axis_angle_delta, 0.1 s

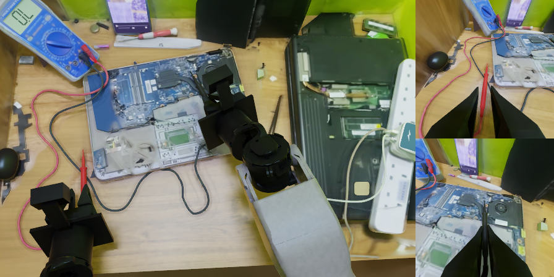R 576 -22 32, 74 35 -57, 43 -90 0, 10. L 410 207 39, 82 14 -56, 18 -98 1, 23. Camera 313 14 627, 30 -5 -95, -5 -100 3

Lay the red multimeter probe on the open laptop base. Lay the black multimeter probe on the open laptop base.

right position: 0.0 0.0 -0.1; rotation: -0.87 0.29 -0.40 0.3; gripper: 0.0
left position: -0.3 0.1 -2.0; rotation: -0.31 0.68 0.66 1.1; gripper: 2.0
